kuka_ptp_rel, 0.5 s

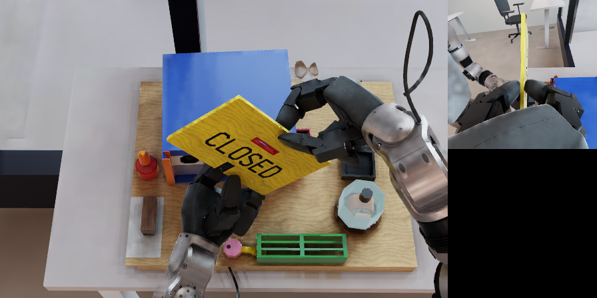R joints -63 -47 23 -3 40 69 21, 327 -45 278, -26 89 -38, 96 20 -18, 4, tips -10 72 123, -9 85 121, -47 34 57. L joints -10 1 -22 11 -58 -10 -3, 312 8 201, 17 -32 93, 99 7 -15, 6, tips 22 70 117, 25 82 121, 51 33 44. Camera 3 2 892, 45 3 -89, 4 -100 -1

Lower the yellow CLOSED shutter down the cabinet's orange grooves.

R: PTP_REL {A1 0.00, A2 0.01, A3 -0.03, A4 0.00, A5 0.14, A6 -0.02, A7 0.08}
R: GRIP(0.0)
L: PTP_REL {A1 0.61, A2 0.60, A3 0.99, A4 5.33, A5 -0.24, A6 -2.09, A7 -6.02}
L: GRIP(28.5)
L: SET_thumb({thumb_x 2.8, thumb_y -8.4, thumb_z 2.4})
L: SET_index({index_x 2.7, index_y 8.4, index_z 3.2})
